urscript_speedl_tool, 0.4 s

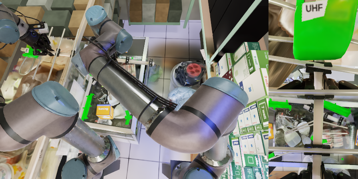R -145 723 486, 7 100 4, 10 -5 99, 17. L -492 691 525, 24 97 2, 11 -4 99, 17. Camera 984, -6 92 39, 100 6 0

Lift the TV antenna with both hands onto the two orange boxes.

speedl(in_tool([-0.134, 0.050, -0.038, -0.02, -0.01, -0.30]), a=5) # right
rq_move(254) # right
speedl(in_tool([-0.145, -0.053, -0.014, -0.08, 0.00, -0.29]), a=5) # left
rq_move(254) # left
